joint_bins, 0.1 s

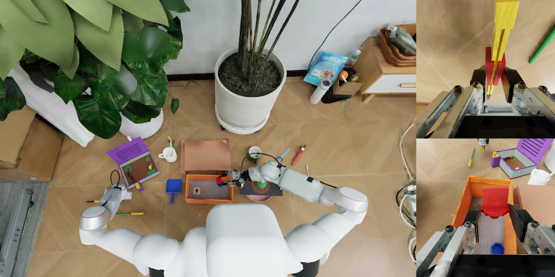R joints -18 38 -53 95 33 7 -35, 354 4 254, 1 86 -51, 100 2 5, 37. L joints 19 -30 70 -52 13 20 35, 312 710 40, 0 54 -84, -100 0 0, 18. Camera 44 59 1506, 41 0 -91, -5 -100 -2

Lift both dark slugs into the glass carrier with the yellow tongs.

124 132 128 128 129 129 133 0 131 123 127 136 126 125 126 37
